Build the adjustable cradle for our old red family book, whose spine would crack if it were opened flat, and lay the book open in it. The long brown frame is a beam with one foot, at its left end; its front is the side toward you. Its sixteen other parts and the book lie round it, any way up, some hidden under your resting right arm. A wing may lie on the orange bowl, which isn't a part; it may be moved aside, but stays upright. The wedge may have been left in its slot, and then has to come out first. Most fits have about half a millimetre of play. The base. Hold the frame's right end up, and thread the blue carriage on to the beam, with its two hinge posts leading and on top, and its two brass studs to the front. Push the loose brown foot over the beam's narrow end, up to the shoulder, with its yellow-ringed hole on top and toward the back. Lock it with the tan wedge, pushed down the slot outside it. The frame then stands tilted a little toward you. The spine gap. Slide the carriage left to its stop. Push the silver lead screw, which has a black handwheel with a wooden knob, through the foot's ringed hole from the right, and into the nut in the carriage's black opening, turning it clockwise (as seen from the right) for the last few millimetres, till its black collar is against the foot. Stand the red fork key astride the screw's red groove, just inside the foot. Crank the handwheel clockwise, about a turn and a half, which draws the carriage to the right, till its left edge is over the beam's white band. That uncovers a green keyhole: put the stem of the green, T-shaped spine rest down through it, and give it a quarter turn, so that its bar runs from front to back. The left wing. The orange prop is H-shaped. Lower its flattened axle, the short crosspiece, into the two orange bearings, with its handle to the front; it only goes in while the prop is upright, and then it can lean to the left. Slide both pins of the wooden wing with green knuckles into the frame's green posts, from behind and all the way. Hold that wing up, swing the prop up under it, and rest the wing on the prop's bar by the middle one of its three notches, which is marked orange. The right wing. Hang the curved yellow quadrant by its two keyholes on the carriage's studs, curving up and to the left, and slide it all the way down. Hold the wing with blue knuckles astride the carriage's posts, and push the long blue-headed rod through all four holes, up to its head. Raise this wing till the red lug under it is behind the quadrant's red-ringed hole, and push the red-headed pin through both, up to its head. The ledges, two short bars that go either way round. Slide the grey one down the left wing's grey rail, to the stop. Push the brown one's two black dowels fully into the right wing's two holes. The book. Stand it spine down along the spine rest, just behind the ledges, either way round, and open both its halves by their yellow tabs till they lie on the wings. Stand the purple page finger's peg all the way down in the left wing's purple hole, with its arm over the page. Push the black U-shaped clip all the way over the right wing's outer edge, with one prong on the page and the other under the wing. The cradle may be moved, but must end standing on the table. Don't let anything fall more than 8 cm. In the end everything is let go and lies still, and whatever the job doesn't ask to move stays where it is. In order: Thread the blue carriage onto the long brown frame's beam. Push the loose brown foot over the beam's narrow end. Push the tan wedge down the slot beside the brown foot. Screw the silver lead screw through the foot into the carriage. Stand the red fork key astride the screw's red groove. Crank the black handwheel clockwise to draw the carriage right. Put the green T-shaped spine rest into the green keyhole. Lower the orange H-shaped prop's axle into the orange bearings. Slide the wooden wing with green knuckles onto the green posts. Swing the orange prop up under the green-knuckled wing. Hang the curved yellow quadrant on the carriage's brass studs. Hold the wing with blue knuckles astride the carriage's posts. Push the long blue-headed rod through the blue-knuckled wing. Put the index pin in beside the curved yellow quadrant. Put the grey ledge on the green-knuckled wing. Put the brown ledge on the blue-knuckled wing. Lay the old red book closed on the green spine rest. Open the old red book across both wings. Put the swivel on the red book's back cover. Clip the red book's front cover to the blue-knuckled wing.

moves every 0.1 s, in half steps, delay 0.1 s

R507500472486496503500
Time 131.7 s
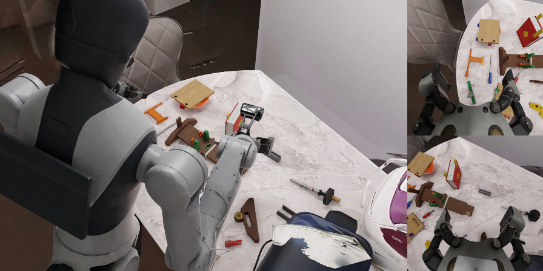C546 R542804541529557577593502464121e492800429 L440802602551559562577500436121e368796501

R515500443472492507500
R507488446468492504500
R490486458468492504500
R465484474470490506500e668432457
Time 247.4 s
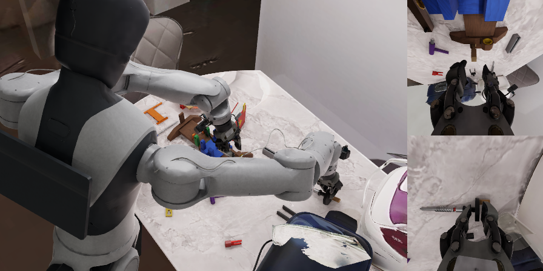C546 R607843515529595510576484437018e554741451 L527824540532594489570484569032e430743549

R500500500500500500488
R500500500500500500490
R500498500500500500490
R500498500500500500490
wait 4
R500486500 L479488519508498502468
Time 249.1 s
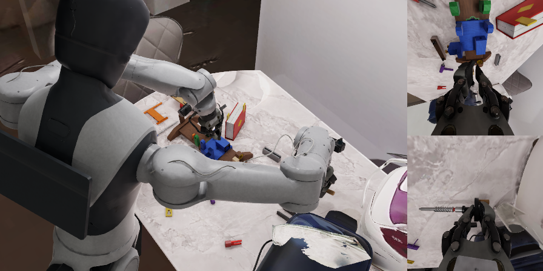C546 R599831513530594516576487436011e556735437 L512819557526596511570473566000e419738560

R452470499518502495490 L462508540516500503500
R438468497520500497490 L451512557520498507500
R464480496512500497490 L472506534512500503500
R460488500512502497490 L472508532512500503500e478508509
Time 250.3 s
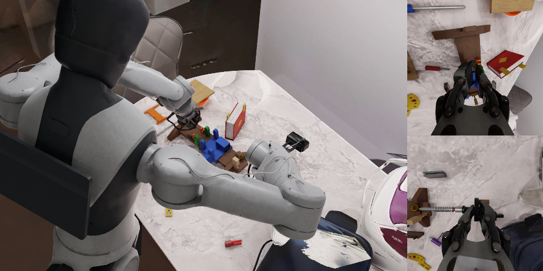C546 R570825517542581541571499429011e553737422 L490827582519589541571459556000e406740566

R481532515504502496490 L485534519508502502500e492526496
R477540513502500498490 L479538519506500504500
R483530513e501526518 L485528517
R486526509502500498490e499522514 L489524515504500502500
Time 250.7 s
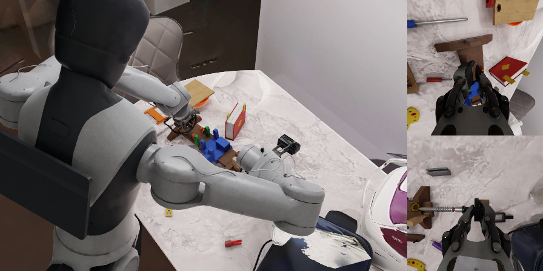C546 R566830520544579544570500429011e554740426 L487833586518587545572457554000e404743566

R490520503 L491516511
R492516502 L494516502
R494510506 L498516500
R492510508 L498518500
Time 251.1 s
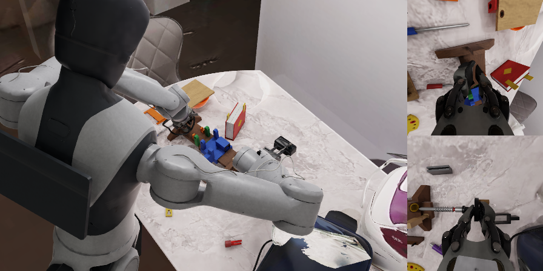C546 R564833521544578544570500429011e554742428 L486836589518586547573456553000e404745566

R492508508 L500516498
R492508508 L500516498
R494508508 L500516498
R498506506 L500510498
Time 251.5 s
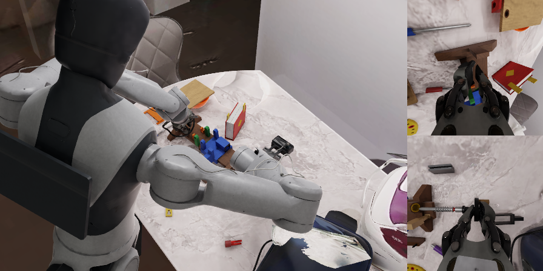C546 R562834523544578544570500429011e554743430 L486839589518586547572456553000e405746565

R500504502 L500504498
hold
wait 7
L502508498
L504514498502500500500
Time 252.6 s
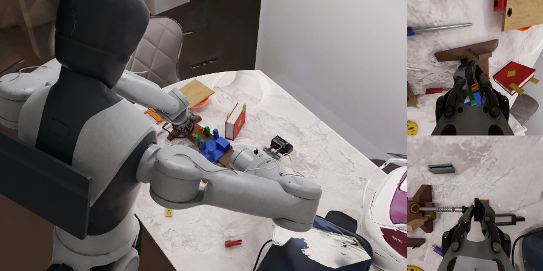C546 R562835524544578544570500429011e554744431 L486840589518586547573456553000e405747565

L502510500
L500506500
L500506502
L500506500
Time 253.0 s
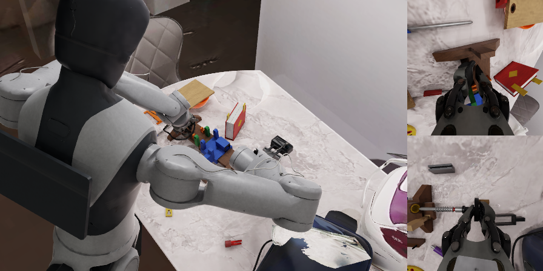C546 R562835524544578544570500429011e554744431 L486842588518586548573456553000e406748564

L498504502
L498504502
Re502490508 L498504502
Re503488510 L498506500
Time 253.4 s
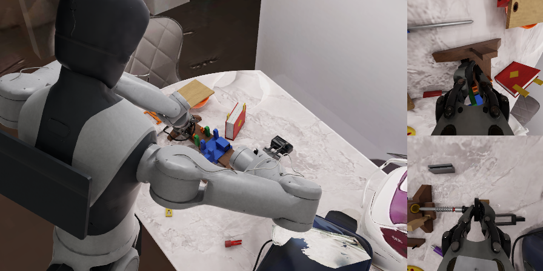C546 R562835523544578544570500429011e554744431 L486842588518586548573456553000e406748564

R502496502 L498506498498500502500
R500496504 L496508496
L494508494
L494508494
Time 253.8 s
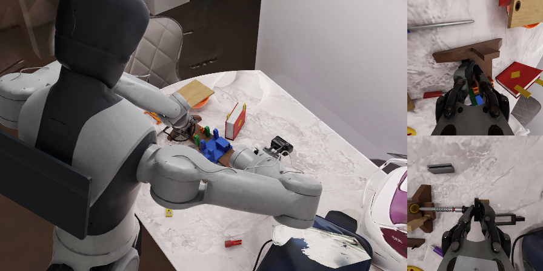C546 R562835523545578544570500429011e554743432 L486843588518586548573456552000e406749564

L494508496
L494508496
L494508494
L494508494
L494508496
L494508496
L494508494
L494508494
L494508496
L494508496
L494508494
L494508494
R496500504 L494508496
R492500508502500502490 L494508496
R493500510 L494508494
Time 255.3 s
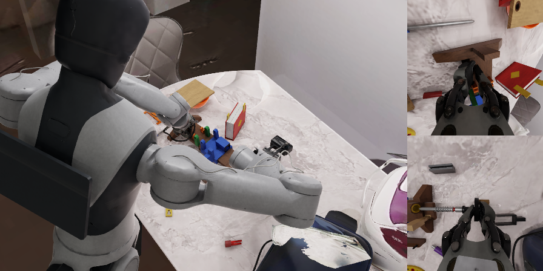C546 R562835524544578544570501429011e554743433 L486843588518586548573456553000e406749564

R492500508 L494508494
R494500506 L494508496
R494502506 L494508496
R494502508 L494508494
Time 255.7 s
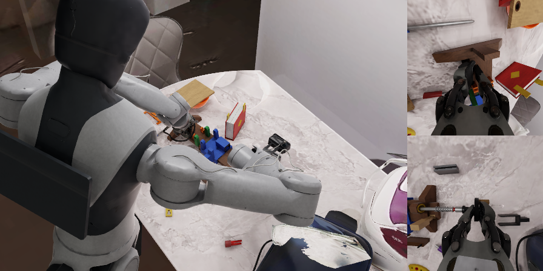C546 R560834526544578545571502429011e555743434 L486843588518586548573456553000e406749564

R494502506e503494518 L494508494
Re503492514 L494508496
L494508496
L494508494
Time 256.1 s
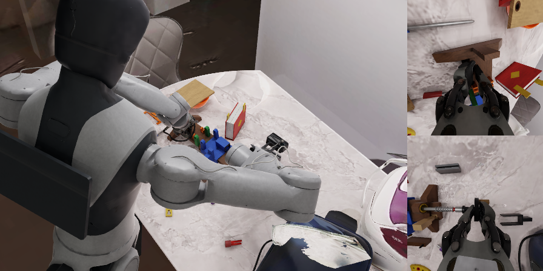C546 R559835527544578545570501429011e555742436 L486843588518586548573456553000e406749564

L494508494
L494508496
L494508496
L494508494
L494508494
L494508496
L494508496
L494508494
L494508494
L494508496
R492500508 L494508496
R485500515 L494508494
R481500519 L494508494
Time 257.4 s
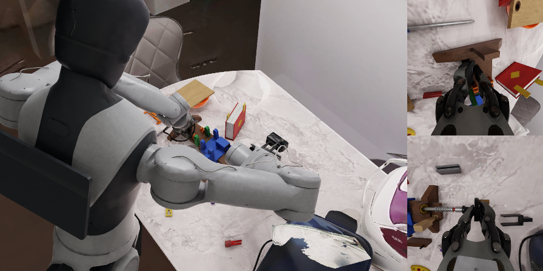C546 R558835528544578545570501429011e555743437 L486843588518586548573456553000e406749564

R481502517 L494508496
R481502517 L494508496
R483502517e500498530 L494508494
R489502511e501492526 L494508494
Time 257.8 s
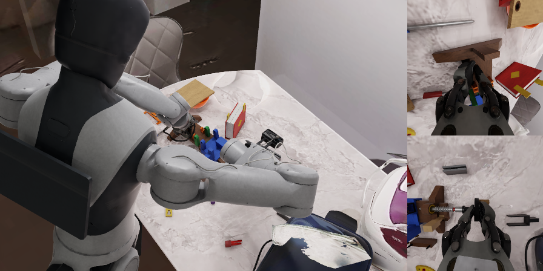C546 R555835531544578545570501429011e555744441 L486843588518586548573456553000e406749564

R494496508 L494508496
R496496506 L494508496
R494498504 L494508494
R492500504 L494508494
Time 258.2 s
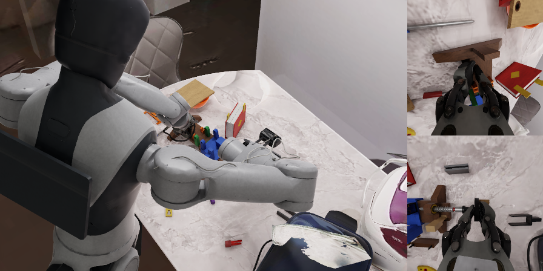C546 R554835532544578544570501429011e555743444 L486843588518586548573456553000e406749564

R492500506e501488520 L494508496
R492502508e501484526 L494508496
R491498513 L494508494
R489496513 L494508494
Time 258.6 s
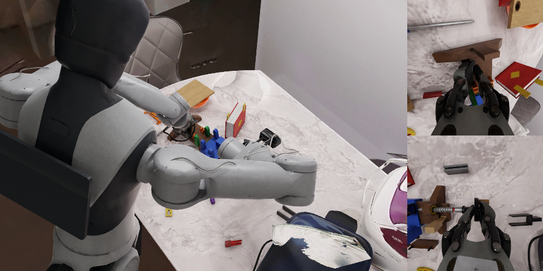C546 R554835533545578544569500428011e555741447 L486843588518586548573456553000e406749564

R487494513 L494508494
R485494513e499486520 L496508494
R483496513e499482524 L496508494
R483496515 L496508494
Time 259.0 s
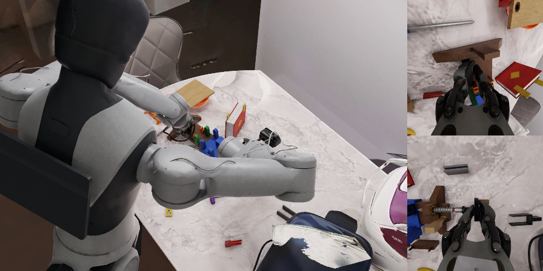C546 R554835533545578543569500428011e555740448 L486843588518586548573456553000e406749564

R483496515 L496508494
R483498513 L496508492
R483498511 L496508492
R482498509 L496508492
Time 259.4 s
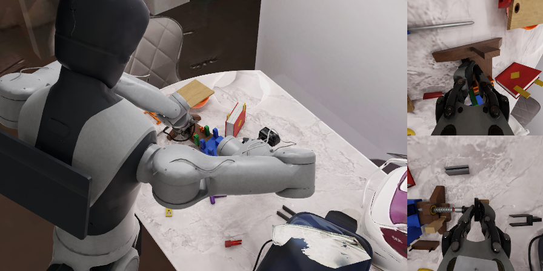C546 R554835534546578543569499428011e555738450 L486843589518586548573456553000e406749564

R484498509 L496508492
R484498509 L496508492
R482498509 L496508492
R482498509 L496508492
R484498509 L496508492
R484498509 L496508492
R482498509 L496508492
R484498509 L496508492
R484498509 L496508492
R488498507502498502490 L496508492
R492500504500500502490 L496508492
R498500502 L496508492
R500500502500500500490e499484514 L496508492
R500498500e499476516 L496508492
R500494502500496498490 L496508492
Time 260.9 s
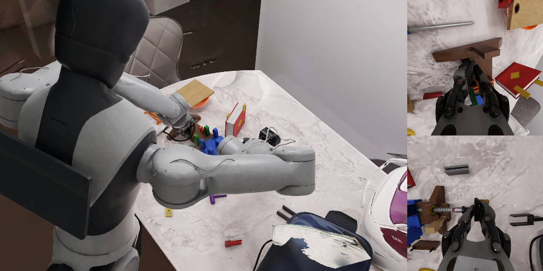C546 R554835534545578543568500427011e555737451 L486843589518586548573456553000e406749564

R500496502 L496508492
L496508492
R496500498 L496508492
L496508492
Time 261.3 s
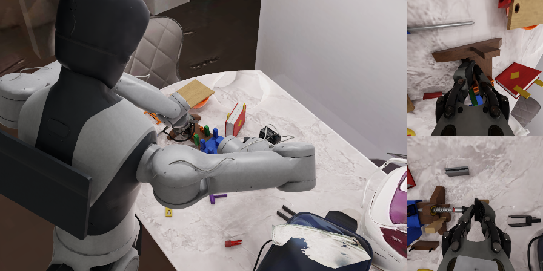C546 R554835534546578543569499428011e555735452 L486843589518586548573456553000e406749564

L496508492
L496508492
L496508492
L496508492
L496508492
L496508492
L496508492
L496508492
L496508492
R500500500498500500490 L496508492
R502502500496502498490 L496508492
R502500504 L496508492
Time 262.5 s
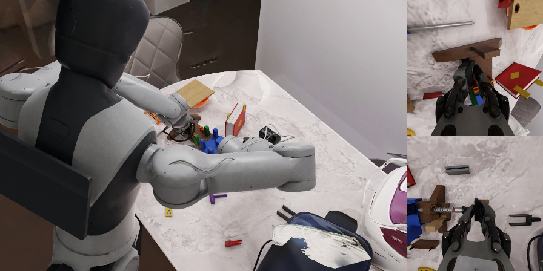C546 R554835533545578542569499428011e555735453 L486843589518586548573456553000e406749564

R498496506e495478524 L496508492
R496498502e495474526 L496508492
R498498504 L496508492
R496502506 L496508492
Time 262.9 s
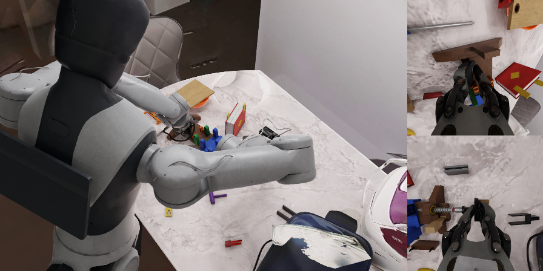C546 R554835533546578541569498427011e554732456 L486843589518586548573456553000e406749564

R496504506 L496508492
R498502508e493480526 L496508492
R499500510e492472530 L496508492
R497494510 L496508492
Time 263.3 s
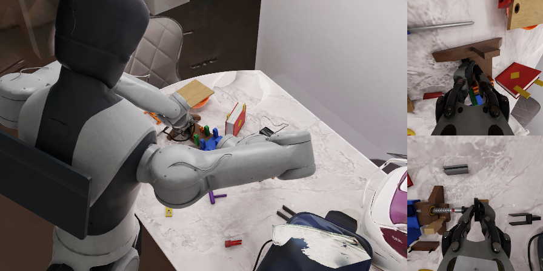C546 R554835534546579541568498427011e554731458 L486843589518586548573456553000e406749564

R493492510 L496508492
R490494509 L496508492
R488496509e491480524 L496508492
R489498511e490476531 L496508492
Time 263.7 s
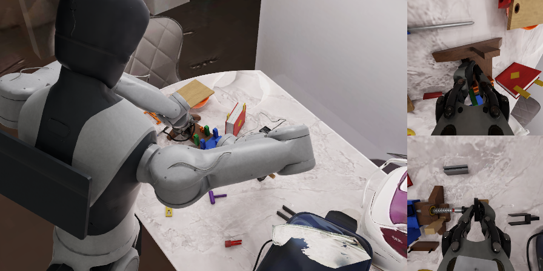C546 R554835534547579540568497427011e553729461 L486843589518586548573456553000e406749564

R491498515 L496508492
R491498515 L496508492
R489498517 L496508492
R489496515e489482523 L496508492
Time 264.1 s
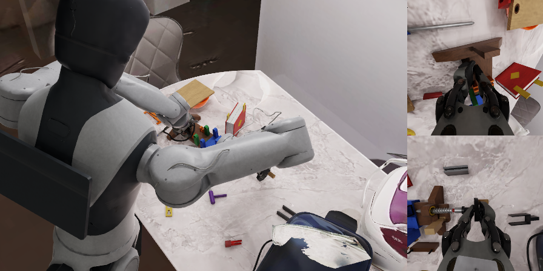C546 R554835534547578540568496427011e552726464 L486843589518586548573456553000e406749564

R487494513e489476525 L498508492
R485494515 L497508490
R485496515 L497508490
R485498515 L497508490
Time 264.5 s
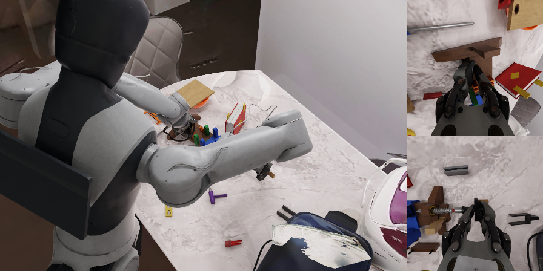C546 R554835534548578540568496427011e550723467 L486843589517586548573456553000e406749564

R485498513 L497508490
R485498513 L497508490
R485498513 L497508490
R485498513 L497508490
R485498513 L497508490
R485498513 L497508490
R485498513 L497508490
R485498513 L497508490
R487498513 L497508490
R487498513 L497508490
R485498513 L497508490
R485498513 L497508490
R490498509 L497508490
R494500504502498502490 L497508490
R498500500500500500490 L497508490
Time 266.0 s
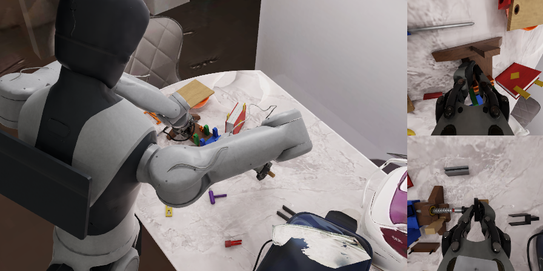C546 R554835535548578540568496427011e550723467 L486843589517586548573456553000e406749564

R498500500e493488516 L497508490
R500500502e491484517 L497508490
R504500504500496502490 L497508490
R502500502 L497508490
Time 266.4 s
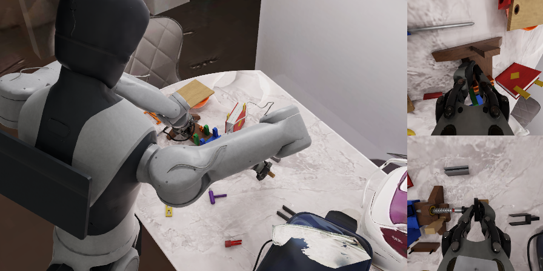C546 R554835534547578540568497427011e550722469 L486843589517586548573456553000e406749564

L497508490
L497508490
L497508490
L497508490
L497508490
L497508490
L497508490
L497508490
L497508490
L497508490
L497508490
L497508490
R500500502 L497508490
R500500502502500498490 L497508490
L497508490
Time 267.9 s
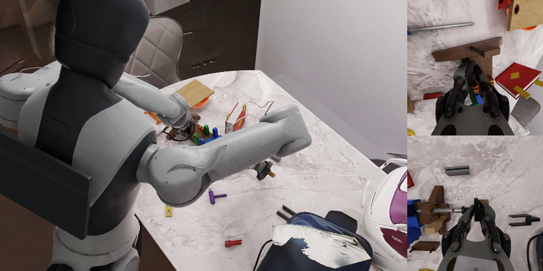C546 R554835535546578541569497428011e549721468 L486843589517586548573456553000e406749564

R496500500 L497508490
R494502500e495492510 L497508490
R494502500e493492514 L497508490
R496502504 L497508490
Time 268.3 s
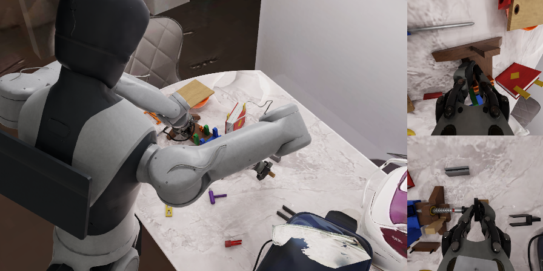C546 R554835535547578541568498427011e549721469 L486843589517586548573456553000e406749564

R496502506 L497508490
R496502508 L497508490
R497500510 L497508490
R495496510 L497508490
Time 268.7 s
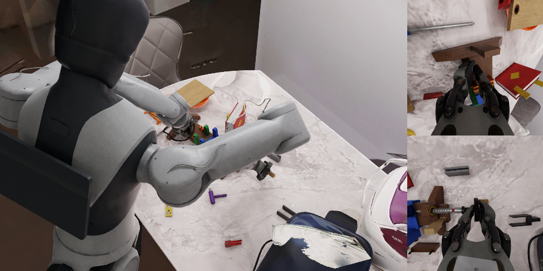C546 R554835535547578541568497427011e549720470 L486843589517586548573456553000e406749564

R492494508 L497508490
R490496509 L497508490
R488498509 L497508490
R489500511e493494514 L497508490
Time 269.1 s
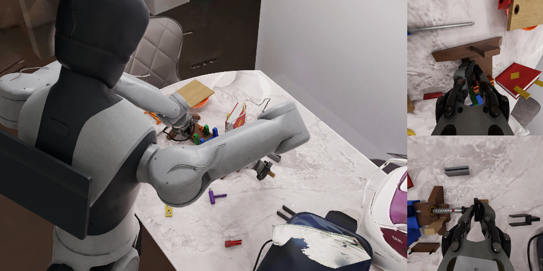C546 R554835535547578540568496427011e548720471 L486843589517586548573456553000e406749564

R489502513e491494517 L497508490
R491500515 L497508490
R489496517 L497508490
R487496515 L497508490
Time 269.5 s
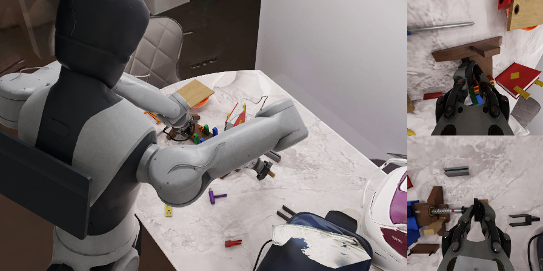C546 R554835535548578540568496427011e547720472 L486843589517586548573456553000e406749564

R485494515 L497508490
R485494515 L497508490
R483496515 L497508490
R483496515 L497508490
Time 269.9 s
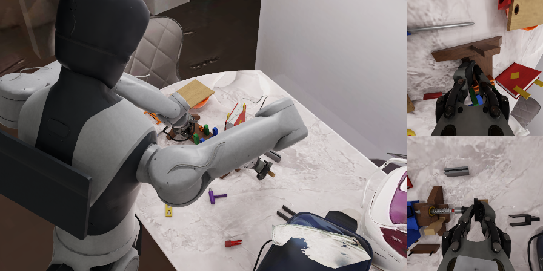C546 R554835535548578540568496427011e547720473 L486843589517586548573456553000e406749564

R483496515502496502490 L497508490
R485498515502496504490 L497508490
R485498515502496504490 L497508490
R485498515504496502490 L497508490
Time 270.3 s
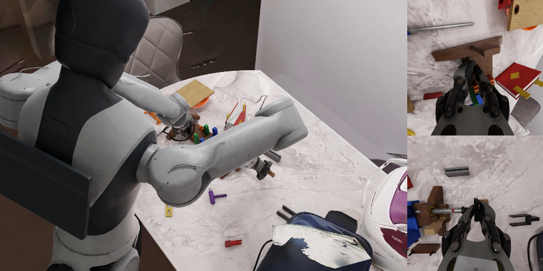C546 R554835535548578540568496427011e547719473 L486843589517586548573456553000e406749564

R485498513 L497508490
R485498513 L497508490
R485498513 L497508490
R485498513 L497508490
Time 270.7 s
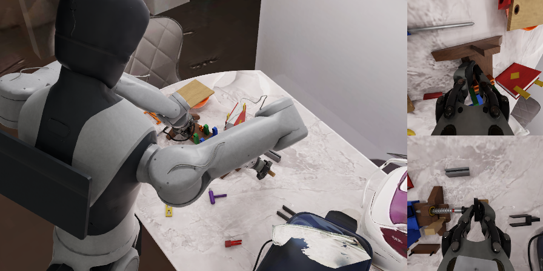C546 R554835535548578540568496427011e547720473 L486843589517586548573456553000e406749564

R485498513 L497508490
R485498513 L497508490
R485498513 L497508490
R485498513 L497508490
R488498509 L497508490
R492500504500498502490 L497508490
R496500502500500500490 L497508490
R500500500 L497508490
R502498502 L497508490
